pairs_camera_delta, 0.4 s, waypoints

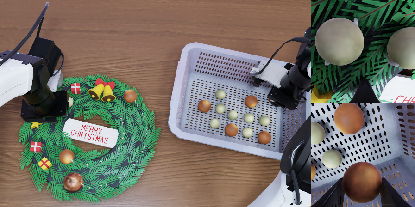R 319 -15 861, -1 32 95, 51 -81 28, 35. L -255 38 836, 0 43 90, 100 -6 3, 0. Camera 833, 11 -40 -91

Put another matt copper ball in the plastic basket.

R: position x=-5 y=+5 z=+58 rotation rx=+4.3 ry=-2.4 rz=-3.9 grip=-2 | L: position x=-4 y=+8 z=+10 rotation rx=-0.5 ry=-0.6 rz=+0.4
